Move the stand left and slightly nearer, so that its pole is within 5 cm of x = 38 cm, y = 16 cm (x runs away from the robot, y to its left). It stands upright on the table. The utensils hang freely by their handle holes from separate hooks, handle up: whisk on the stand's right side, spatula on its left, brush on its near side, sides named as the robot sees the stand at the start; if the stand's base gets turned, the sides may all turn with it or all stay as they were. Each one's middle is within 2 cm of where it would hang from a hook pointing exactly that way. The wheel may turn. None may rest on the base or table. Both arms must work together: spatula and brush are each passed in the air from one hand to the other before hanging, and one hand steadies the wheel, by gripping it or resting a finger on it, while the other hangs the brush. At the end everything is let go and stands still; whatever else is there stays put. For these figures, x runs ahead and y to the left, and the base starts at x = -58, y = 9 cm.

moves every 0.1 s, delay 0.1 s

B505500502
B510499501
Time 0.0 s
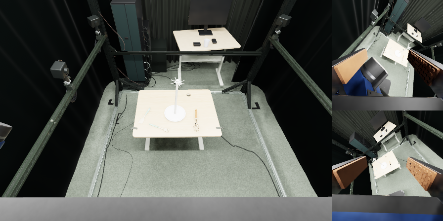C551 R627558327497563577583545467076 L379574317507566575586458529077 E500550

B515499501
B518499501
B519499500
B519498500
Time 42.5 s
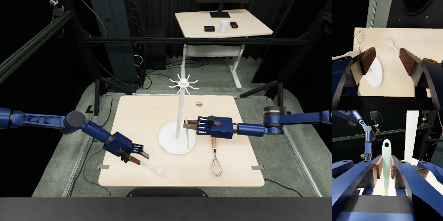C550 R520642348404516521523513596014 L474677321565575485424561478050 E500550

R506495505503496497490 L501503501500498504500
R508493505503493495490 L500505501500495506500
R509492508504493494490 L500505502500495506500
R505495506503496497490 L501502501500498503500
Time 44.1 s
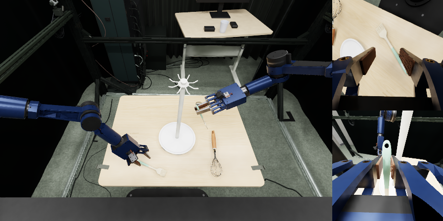C550 R532629356410539479477500597014 L474683323540591497419534452050 E500550

R504490507501492498490 L501504501500494505500
R504490506501496499490 L501503501500494505500
R504490506 L500504501499494505500
R505489507 L501504501499494505500
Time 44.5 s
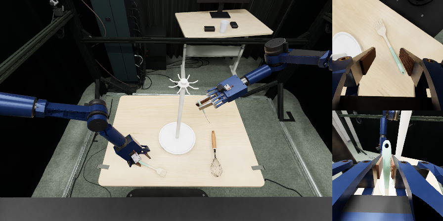C550 R534625358413541472469500595014 L474685323533594500422527443050 E500550

R503493504 L501502501499496503500
R503493504 L501502501500497502500
R504490505 L499504502499494504500
R504488507 L500504501499493505500
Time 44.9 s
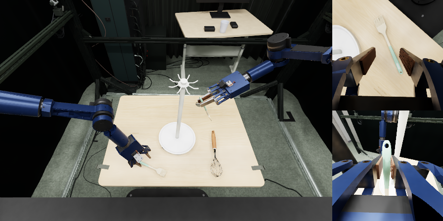C550 R535621360413541472469500595014 L474686324527596501426522437050 E500550

R503494504 L501502501500497503500
R502493504 L501502500500497503500
R503490505 L500503501499493504500
R503488506 L501503501499493504500
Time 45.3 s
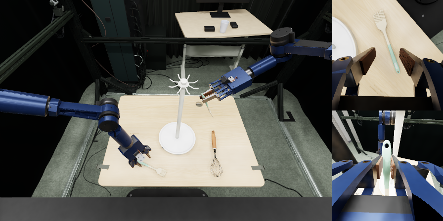C550 R537617362413541472469499595014 L474687324522598502430517431050 E500550

R502493503 L501502501499497502500
R502492503 L500502501499497503500
R502490505 L499503501499494504500
R501489505 L501503500499494503500
